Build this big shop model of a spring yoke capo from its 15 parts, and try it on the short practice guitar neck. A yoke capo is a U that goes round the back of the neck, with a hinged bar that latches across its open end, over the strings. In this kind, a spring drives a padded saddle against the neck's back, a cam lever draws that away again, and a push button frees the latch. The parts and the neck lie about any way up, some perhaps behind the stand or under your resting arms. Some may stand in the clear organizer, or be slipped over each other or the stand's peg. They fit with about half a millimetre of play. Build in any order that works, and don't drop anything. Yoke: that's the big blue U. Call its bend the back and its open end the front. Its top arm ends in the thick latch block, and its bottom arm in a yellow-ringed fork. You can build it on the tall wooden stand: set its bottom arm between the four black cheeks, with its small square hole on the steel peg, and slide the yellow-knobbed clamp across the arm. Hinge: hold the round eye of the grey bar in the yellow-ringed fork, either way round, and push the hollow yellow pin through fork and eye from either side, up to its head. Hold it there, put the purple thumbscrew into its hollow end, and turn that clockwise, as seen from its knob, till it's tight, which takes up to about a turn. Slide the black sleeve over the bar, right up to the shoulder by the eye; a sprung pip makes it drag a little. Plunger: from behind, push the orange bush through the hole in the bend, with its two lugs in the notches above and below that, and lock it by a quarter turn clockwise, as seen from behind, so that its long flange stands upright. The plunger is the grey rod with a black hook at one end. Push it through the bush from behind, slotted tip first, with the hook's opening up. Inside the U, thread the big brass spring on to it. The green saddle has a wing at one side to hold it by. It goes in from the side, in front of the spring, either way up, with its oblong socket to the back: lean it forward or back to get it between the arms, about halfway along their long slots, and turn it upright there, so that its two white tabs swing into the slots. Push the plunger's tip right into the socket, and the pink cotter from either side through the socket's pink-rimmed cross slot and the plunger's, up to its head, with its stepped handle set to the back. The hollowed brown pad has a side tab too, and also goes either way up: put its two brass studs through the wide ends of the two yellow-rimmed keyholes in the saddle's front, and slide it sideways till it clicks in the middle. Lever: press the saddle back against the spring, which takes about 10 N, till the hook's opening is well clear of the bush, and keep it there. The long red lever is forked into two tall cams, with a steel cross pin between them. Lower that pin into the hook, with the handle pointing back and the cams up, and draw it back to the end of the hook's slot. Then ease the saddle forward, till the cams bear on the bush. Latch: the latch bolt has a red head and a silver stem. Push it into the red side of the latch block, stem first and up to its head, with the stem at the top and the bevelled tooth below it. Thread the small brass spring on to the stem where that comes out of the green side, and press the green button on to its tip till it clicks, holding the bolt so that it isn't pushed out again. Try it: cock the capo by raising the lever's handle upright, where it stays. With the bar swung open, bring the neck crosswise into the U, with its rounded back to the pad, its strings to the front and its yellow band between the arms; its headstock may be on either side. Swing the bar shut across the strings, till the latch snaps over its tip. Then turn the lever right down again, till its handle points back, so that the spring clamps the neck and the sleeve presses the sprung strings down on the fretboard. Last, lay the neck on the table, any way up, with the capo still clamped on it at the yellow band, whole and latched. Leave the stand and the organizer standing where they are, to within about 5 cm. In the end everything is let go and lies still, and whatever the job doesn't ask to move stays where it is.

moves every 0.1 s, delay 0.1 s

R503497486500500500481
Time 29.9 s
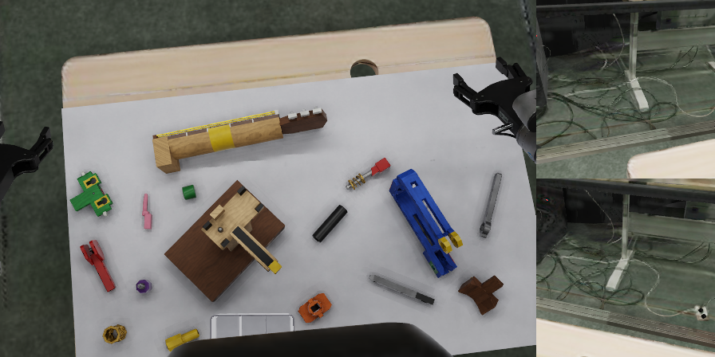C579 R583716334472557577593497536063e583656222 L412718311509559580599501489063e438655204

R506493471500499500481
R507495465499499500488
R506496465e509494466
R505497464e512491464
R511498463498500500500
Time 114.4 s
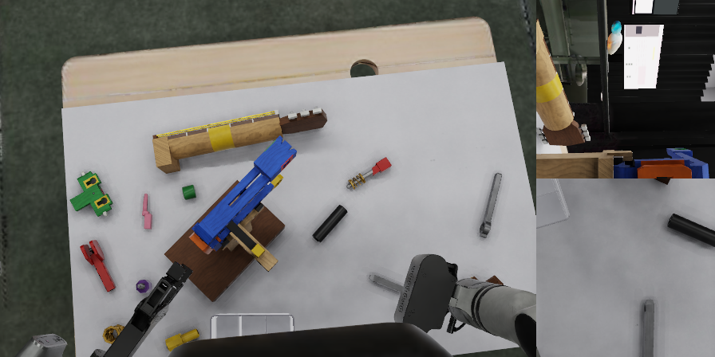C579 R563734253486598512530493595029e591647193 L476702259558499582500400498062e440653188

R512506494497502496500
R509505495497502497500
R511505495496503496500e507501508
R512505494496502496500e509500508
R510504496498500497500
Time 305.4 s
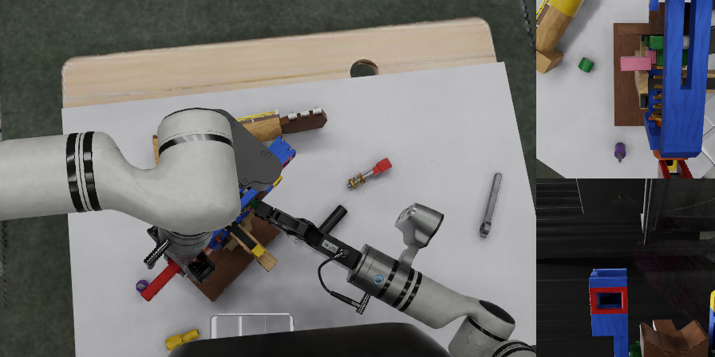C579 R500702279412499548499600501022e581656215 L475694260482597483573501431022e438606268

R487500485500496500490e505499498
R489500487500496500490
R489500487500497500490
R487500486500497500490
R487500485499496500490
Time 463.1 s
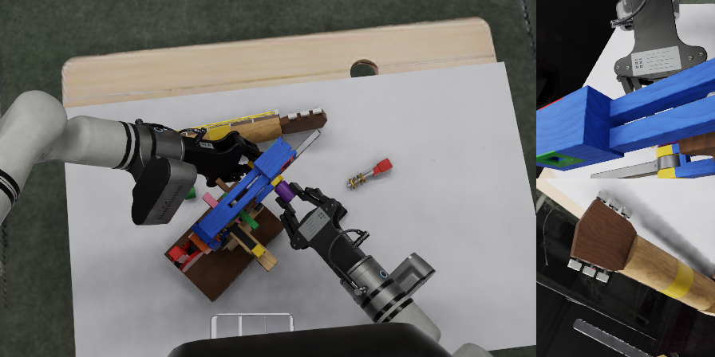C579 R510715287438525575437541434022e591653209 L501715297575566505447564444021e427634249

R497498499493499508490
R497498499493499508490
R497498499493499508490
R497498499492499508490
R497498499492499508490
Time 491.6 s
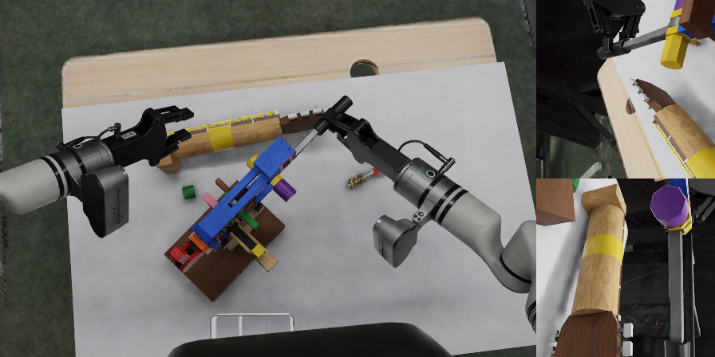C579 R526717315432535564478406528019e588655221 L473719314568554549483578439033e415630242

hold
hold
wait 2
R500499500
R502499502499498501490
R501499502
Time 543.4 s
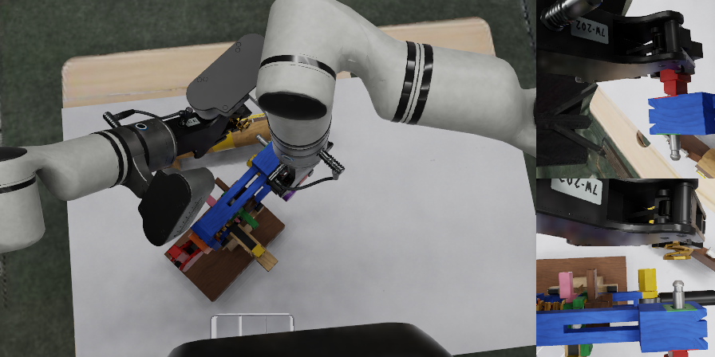C579 R514690287505600495569500572018e561605283 L495689308559569543452572450018e409599252

R492500506
R500500500500500500490
R500500500
hold
hold
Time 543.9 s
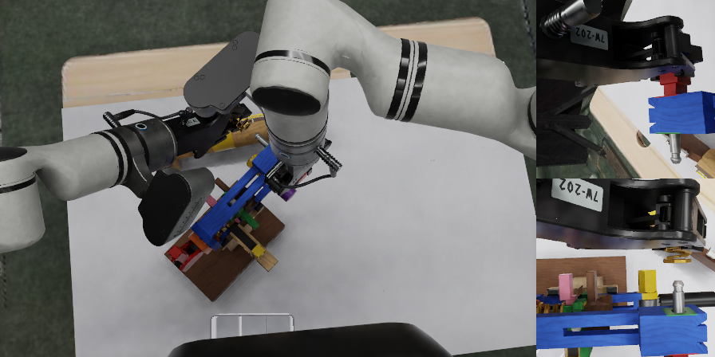C579 R513690288506600494569500572018e560605283 L495689308559569543452572450018e409599252

hold
R498501502501500501490
R496501503
R495501504
R495500504
R495500504
R495500504
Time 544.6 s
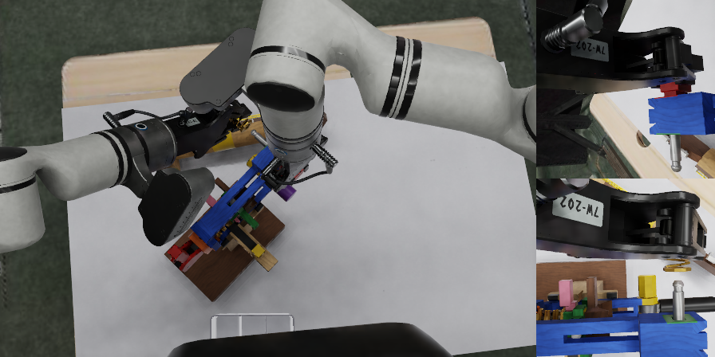C579 R512690289505600495569500572018e559605283 L495689308559569543452572450018e409599252

R497500503
R498500502
R498500501
R498500501
R498500501
R498500501
R498500501
hold
L501501500
L503502499498500499490
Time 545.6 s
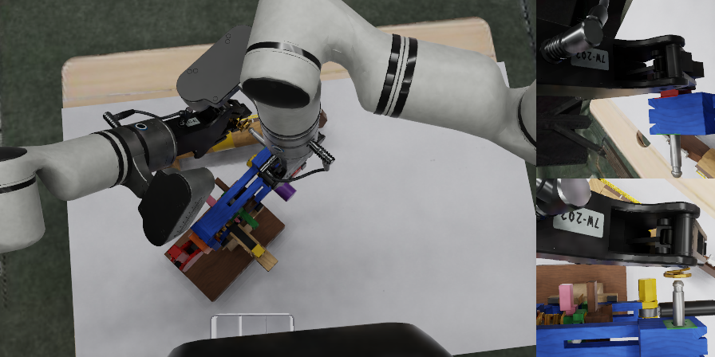C579 R512690289505600495569500572018e558605283 L495689307559569542452572450018e409599252

L503502498
L503500498
L503499498
L503500497
L502500498e498507497
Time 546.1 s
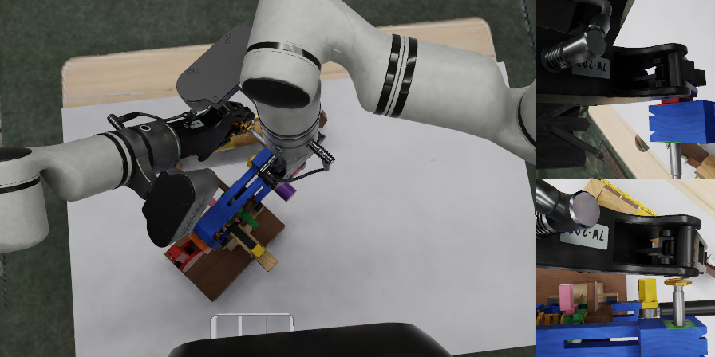C579 R512690289505600495569500572018e558605283 L496690307559569541453571448018e409599253

L502500498e498505497
L502500498
L502500499
hold
hold
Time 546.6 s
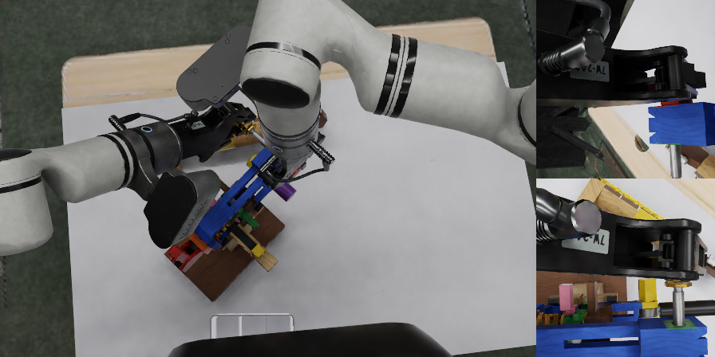C579 R512690289505600495569500572018e558605283 L497690306559569542453571448018e409601252

hold
hold
L501499498
L503499496
L504500496
L504500495
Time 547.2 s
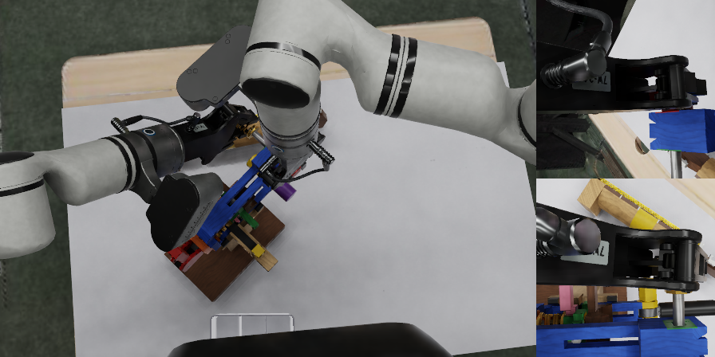C579 R512690289505600495569500572018e558605283 L498690306559569541453571448018e409601252

L505499495
L506499494
L508499493e498512495
L507499493e498511495
L508499492
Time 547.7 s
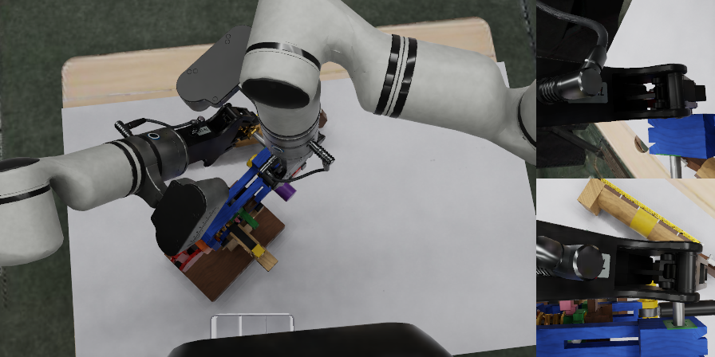C579 R512690289505600495569500572018e558605283 L499690304558570542452571449018e408605250

L500500500500500500490
L500500500
hold
hold
hold
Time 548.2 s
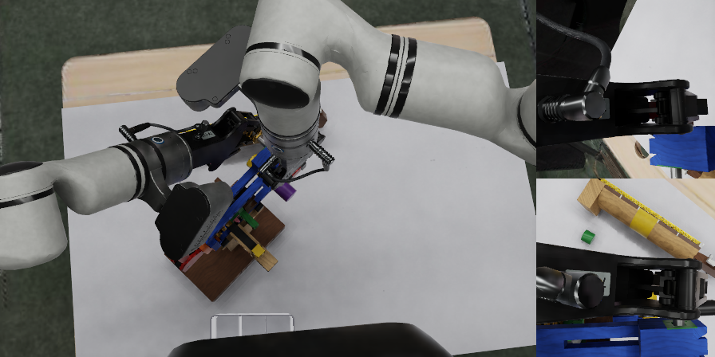C579 R512690289505600495569500572017e558605283 L500690304559570542452571448018e408606250

L498500501
L497500503
L498500502
L498500502
hold
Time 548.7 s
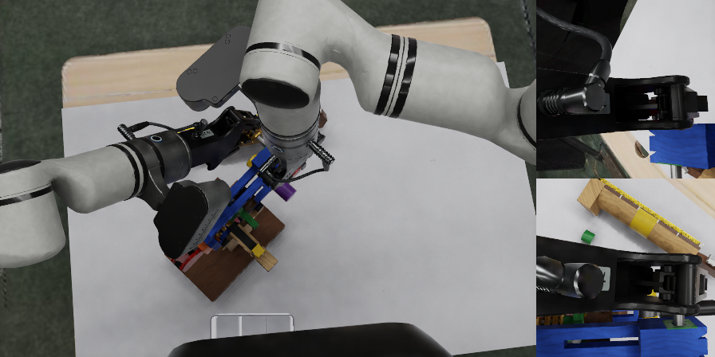C579 R512690289505600495569500572017e558605283 L499690304559569542453571448018e408606250

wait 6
L500500500
L501500500
hold
hold
hold
hold
L503500498
L504500497
L504500496
L505500496
L505500496
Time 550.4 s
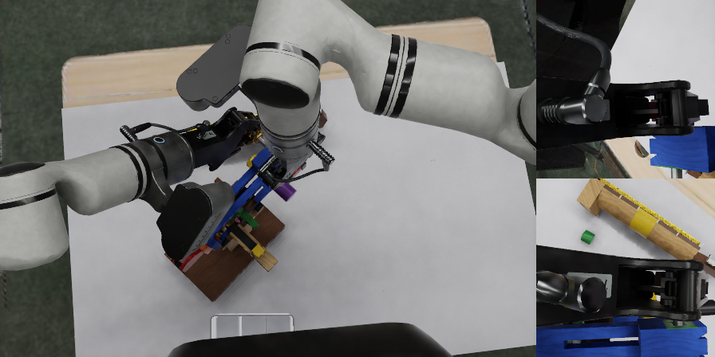C579 R512690289505600495569500572018e558605283 L500690304558570542452571449018e408607250

L505500495
L500500500
L500500500
hold
hold
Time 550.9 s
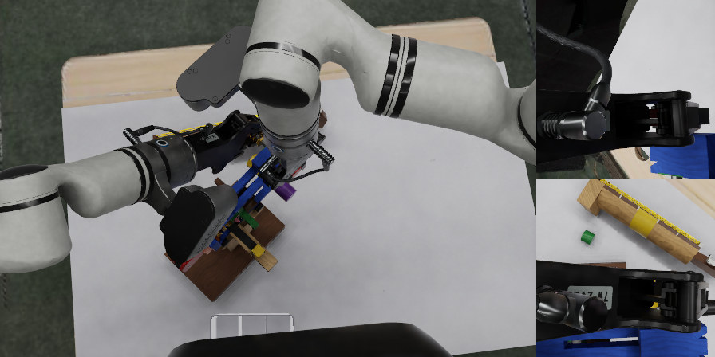C579 R512690289505600495569500572018e558605283 L501690303559570542452571448018e408607249

hold
L499500501
L498500502500499500490
L498500502
L499500502
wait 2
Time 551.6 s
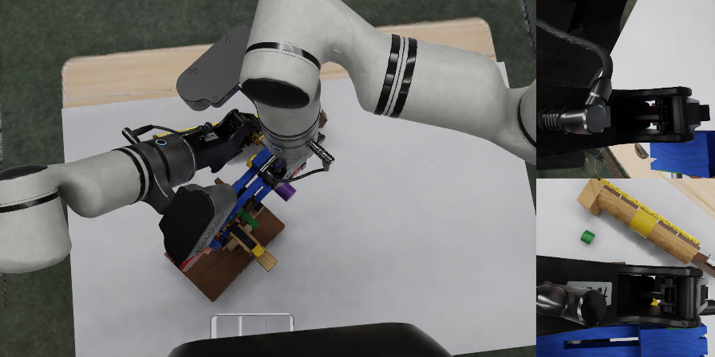C579 R512690289505600495569500572018e558605283 L500690303558570542453571448018e408608249

hold
L499500501
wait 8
L500500500
L502500499
L503500498
L504500496
L505500495
L506500495
L505500496
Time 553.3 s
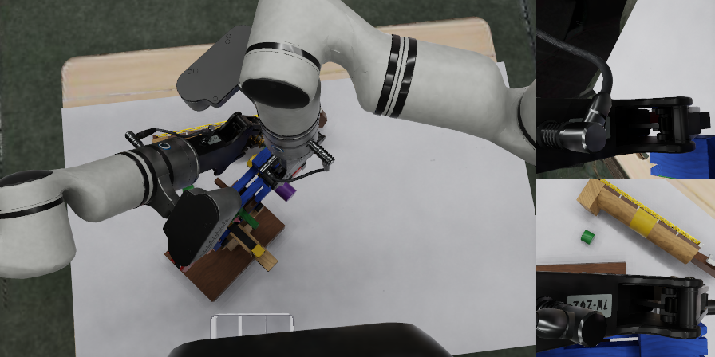C579 R512690289505600495569500572018e558605283 L501690302558570543452571448018e408609249

L505500495
L505500496
L503500498
hold
hold
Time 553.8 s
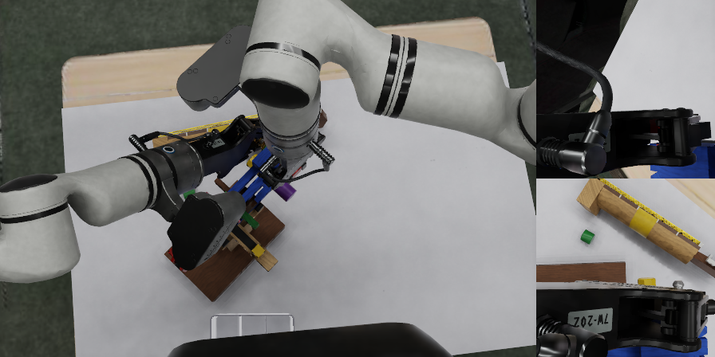C579 R512690289505600495569500572018e558605283 L502690301558570542452571448018e408610248

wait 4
L501500499499501499514
L501500499499501499514
L501499499500500500511
hold
hold
hold
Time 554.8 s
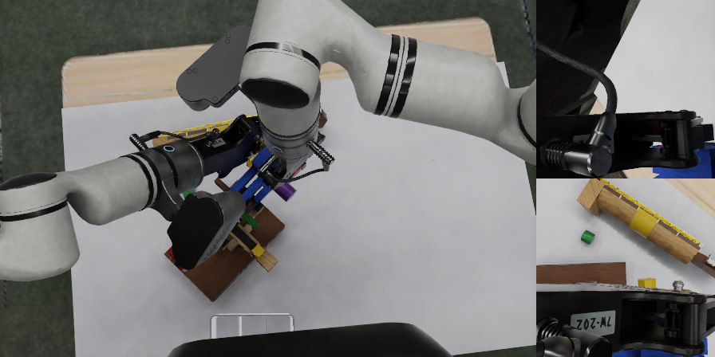C579 R512690289505600495569500572018e558605283 L503689301558569542453571448031e408609248

hold
L493492494
L486484490
L480480490
L478478488
L479481487497496499500
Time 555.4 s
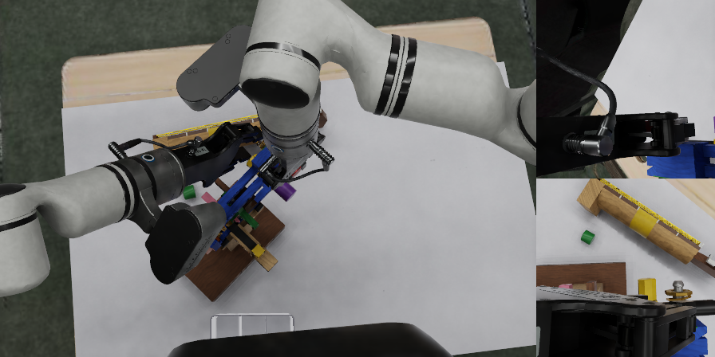C579 R512690289505600495569500572018e558605283 L498683297559569541453571448031e403603245

L479485488494493498500
L483491489491490497500
L485496490489487496500
L487500490489486495500
L487501491488486496500
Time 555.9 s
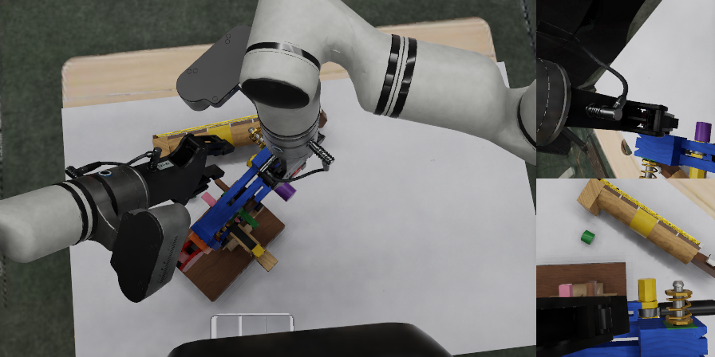C579 R512690289505600495569500572018e558605283 L490677290556572541467565431031e398595238

L489502492488486496500e497494495
L490502494489486496500
L491503494490486496500
L490503494489485496500
L492504494489486496500
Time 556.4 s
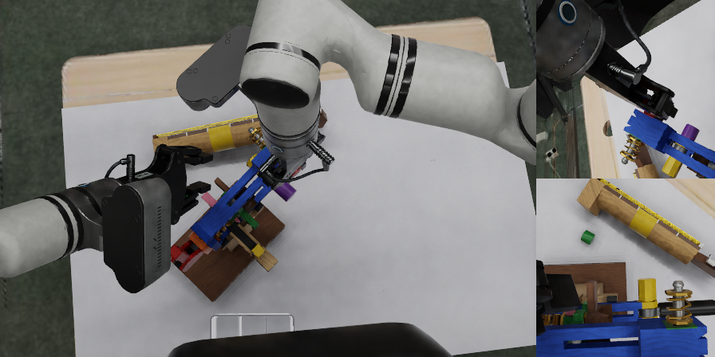C579 R512690289505600495569500572018e558605283 L484678286552576540494549413031e396595234

L492504495489486495500
L492505495489486495500
L491505496489485496500
L491505497490485497500
L494505496490485496500
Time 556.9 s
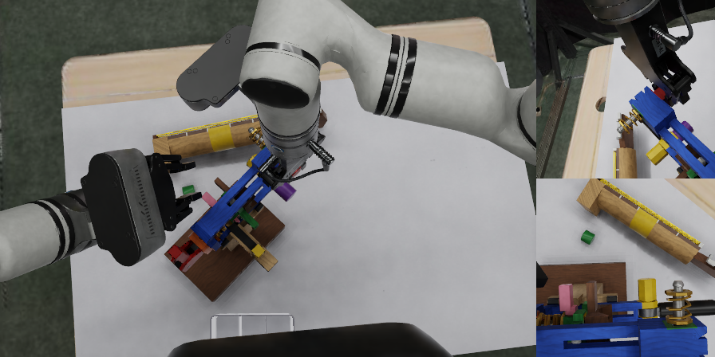C579 R512690289505600495569500572018e558605283 L480680284548580537523530407031e395596232

L494506495490485496500
L494506495490485496500
L494506496490485496500
L495506497490485496500e501503501
L494507497490485496500
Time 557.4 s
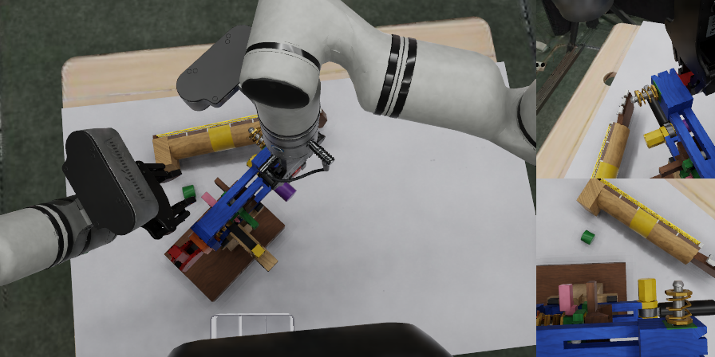C579 R512690289505600495569500572018e558605283 L477683282543583535551510414031e395600230

L494507498491485497500
L495507498491484497500
L495507498491485496500
L495507499492486497500
L495507499493487498500
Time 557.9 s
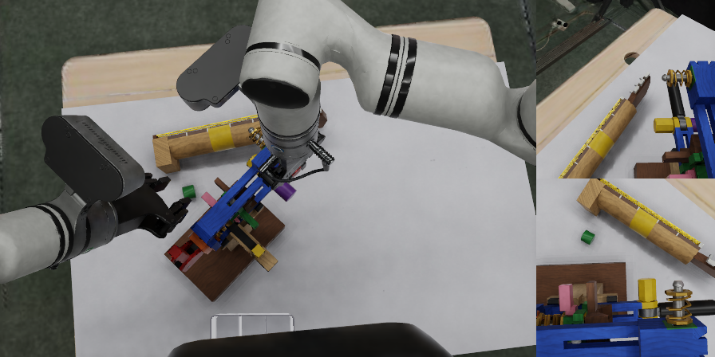C579 R512690289505600495569500572018e558605283 L474687281539586533573492433031e395603230

L498505499495490498500
L497505500495490498500
L497505500495490498500
L497506500495490498500
L498504500497494499500
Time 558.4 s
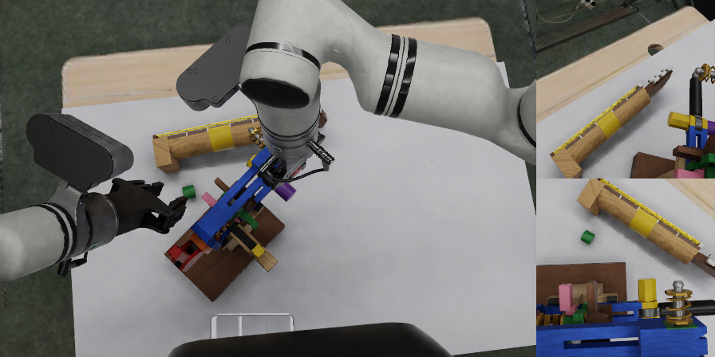C579 R512690289505600495569500572018e558605283 L473689281536588531585483450031e396606230

hold
hold
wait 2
L498503500496493499500
L496507500493485497500
L497509500492484497500
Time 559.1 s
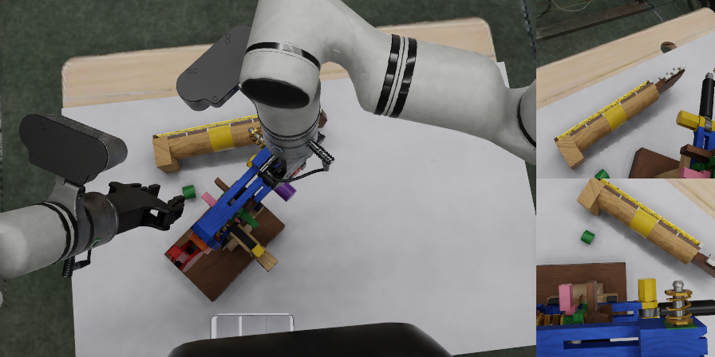C579 R512690289505600495569500572018e558605283 L472691281534589531590478462031e396609231

L496510500492484497500
L497509501493484497500
L497509501493483497500
L497510501493483498500
L497510502493483498500
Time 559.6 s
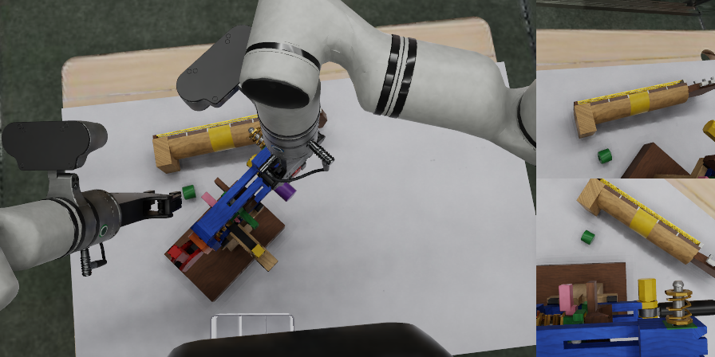C579 R512690289505600495569500572018e558605283 L470696282530591528595470496031e399615231

L498510502493484498500
L498510503494484498500
L499510503494483498500
L499511503494483497500
L499511503494484498500
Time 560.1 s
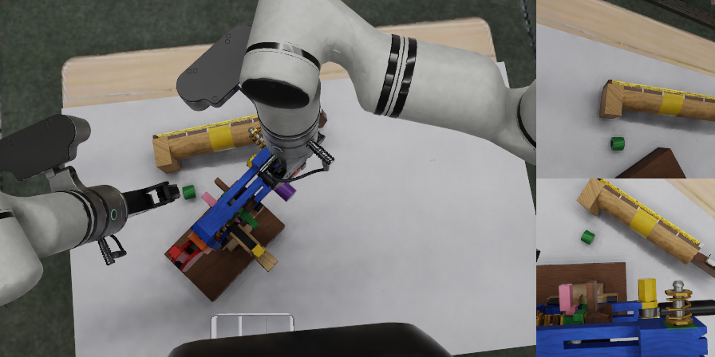C579 R512690289505600495569500572018e558605283 L468701283525593526590468531031e402621233

L498512503494483498500
L500511504495483498500
L499512504495483498500
L499512503494483498500
L499512504494482499500
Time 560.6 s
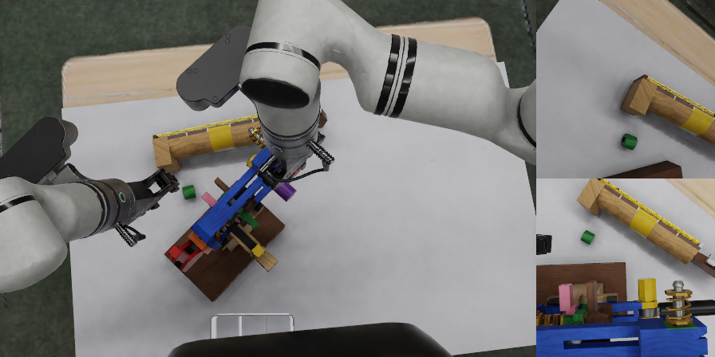C579 R512690289505600495569500572018e558605283 L467708285521595523573469561031e407627234

L500513505495483499500
L501513506496483498500
L500513505496482499500
L501513505496483499500
L502513506496483499500
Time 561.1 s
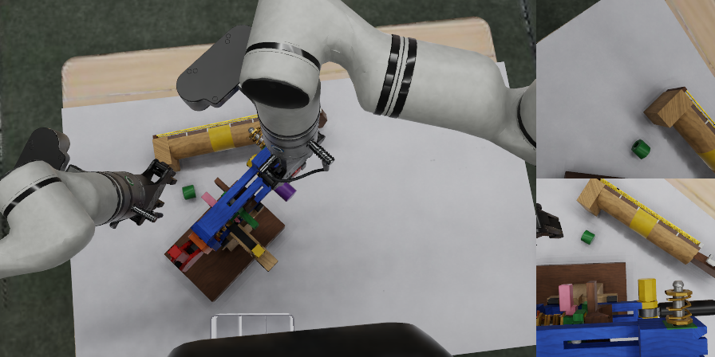C579 R512690289505600495569500572018e558605283 L466715287515597520546475585031e413634236

L501513507496482499500
L502514507496483499500
L502514508496483499500
L503515508497482499500
L503515509497482499500
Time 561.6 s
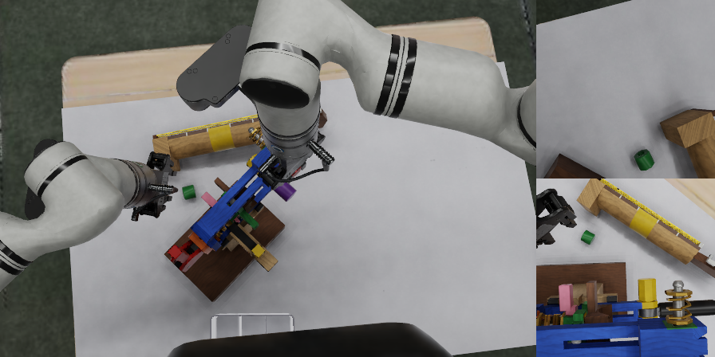C579 R512690289505600495569500572018e558605283 L466722291510598517514481597031e421639238

L505516510497483499500e517504510
L505517513498483500500e519503512
L508517512498485500500
L510515510498488499500
L509510508499492499500
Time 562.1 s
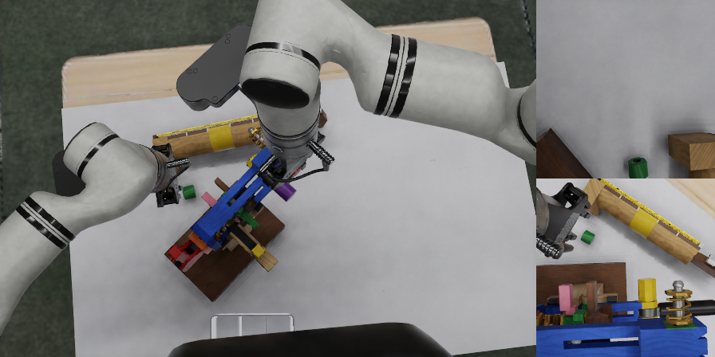C579 R512690289505600495569500572018e558605283 L468732296506599515482487597031e431642242

L509506505500496500500
L510505504
L510504503
L507504502e503495507
L506503502500499500500e501494508
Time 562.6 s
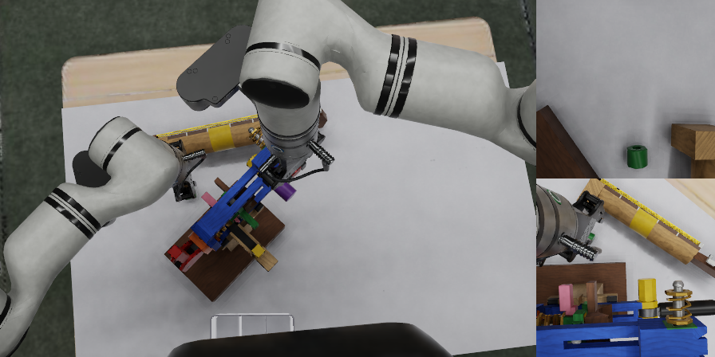C579 R512690289505600495569500572018e558605283 L472735298505599514476487596031e437642244

L504502503
L505502503
L506503501
L505502502
L502501501
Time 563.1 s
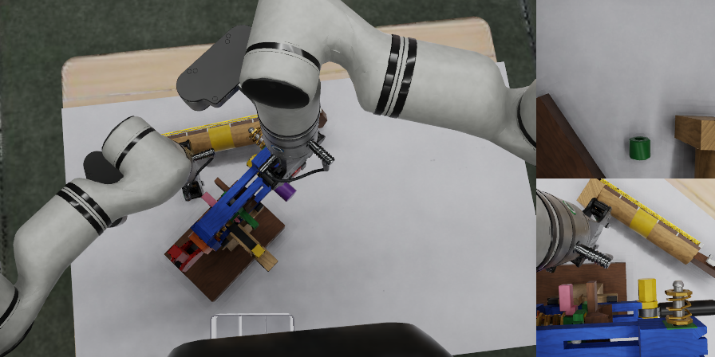C579 R512690289505600495569500572018e558605283 L475737298505599514475488596031e438641247

hold
Le498496503
Le498496503
L499498503
L500499502
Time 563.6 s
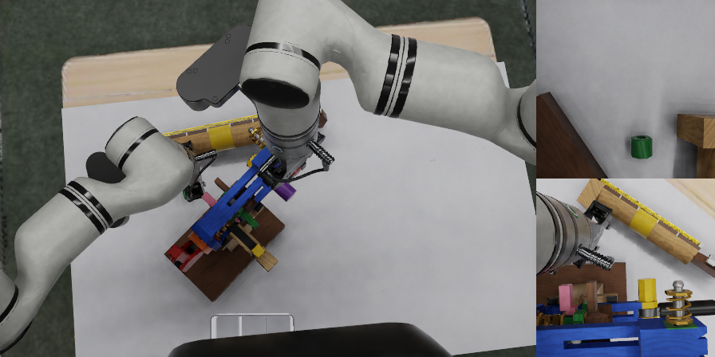C579 R512690289505600495569500572018e558605283 L475737298505599514475488596031e438641247

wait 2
L491509497501502500500
L483518494502505500500
L483523488501504501500
L491521488
L498518488
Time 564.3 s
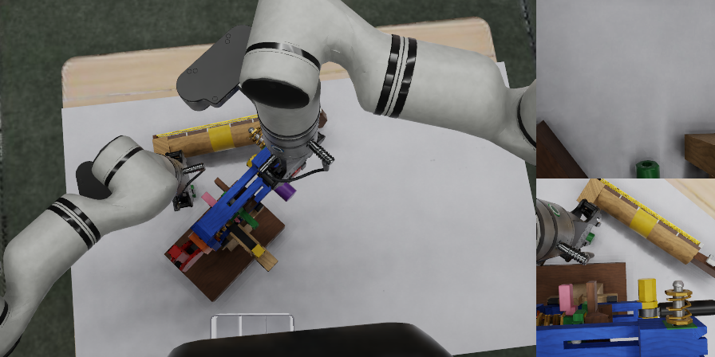C579 R512690289505600495569500572018e558605283 L470744295505599516480486597031e435642244

L499511493
L500510497e500498503
L501511500e502497505
L500509501
L501505501
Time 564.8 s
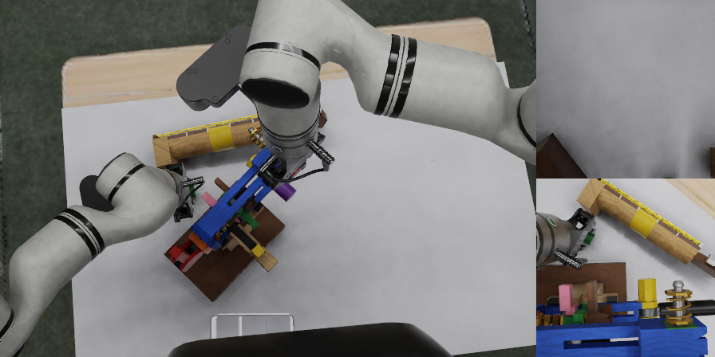C579 R512690289505600495569500572018e558605283 L470750293505599516480486597031e436643243

L502504500
L502505501
L502506501
L502505501
L502505502e503497506
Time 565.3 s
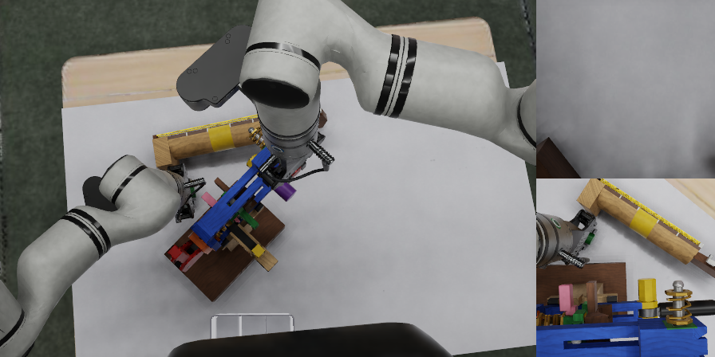C579 R512690289505600495569500572018e558605283 L470753293505599516480486597031e438644243

L502503502e501496507
L501500502
L498500501
hold
hold
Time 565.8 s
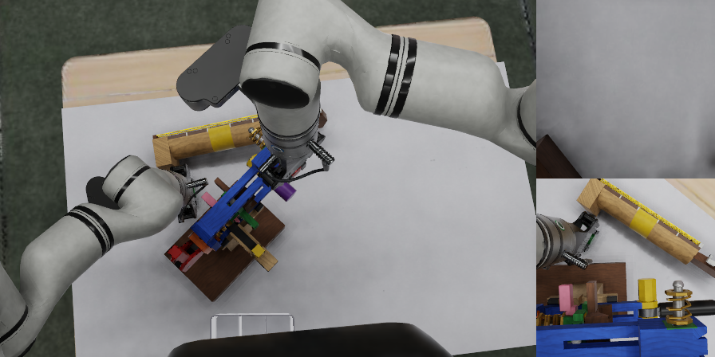C579 R512690289505600495569500572018e558605283 L471754293506599516480486597031e439643245

hold
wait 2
L500500500500501500470
L500500500500501500470
L500500500500500500478
L500500500500500500478
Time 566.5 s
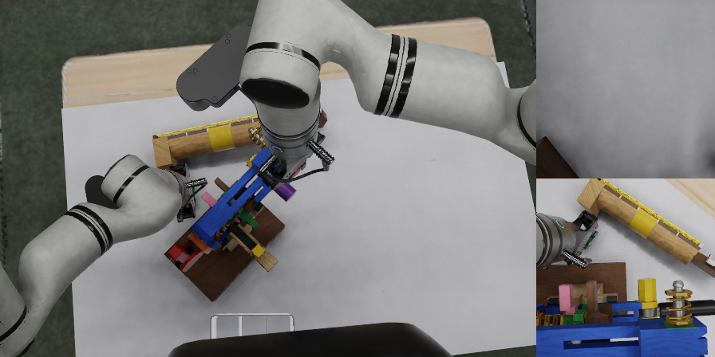C579 R512690289505600495569500572018e558605283 L471754293506599516481486597024e439643245

L500500500500500500478
L500492500
L500484500
L498477500500500501480
L497474500500500501480
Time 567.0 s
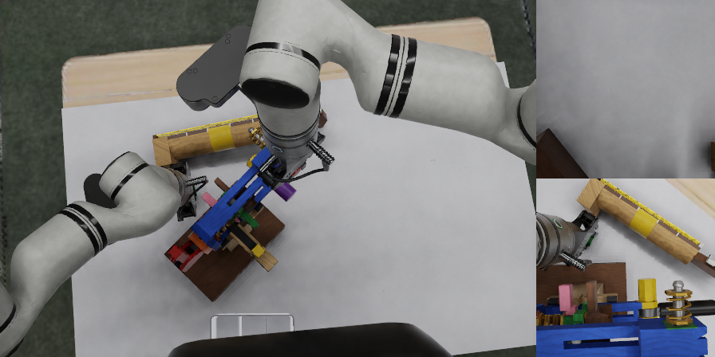C579 R512690289505600495569500572018e558605283 L471749293506599516480486597022e436642245

L497485501500500500480
L497496501
hold
hold
hold
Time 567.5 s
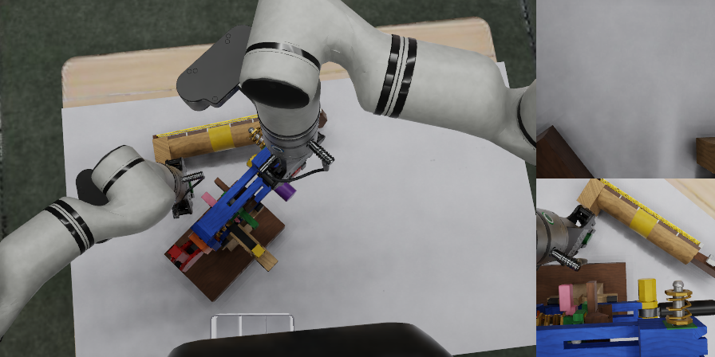C579 R512690289505600495569500572018e558605283 L470744294506599516481486597022e432640245

L503491503499493496490
L505482507498487492490
L504479510497485491490
L504480509497484491490
L506480508497484491490
L506481507497484491490
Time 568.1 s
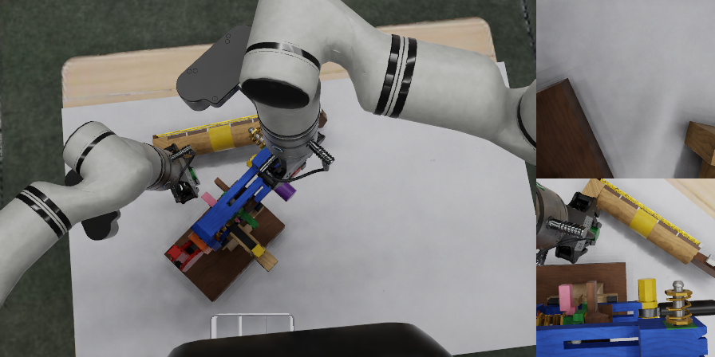C579 R512690289505600495569500572018e558605283 L473735297516598514456495590022e429638245

L505482507497484491490
L506482506497485491490
L505482506497485491490
L505483506498484491490
L505483505498484491490
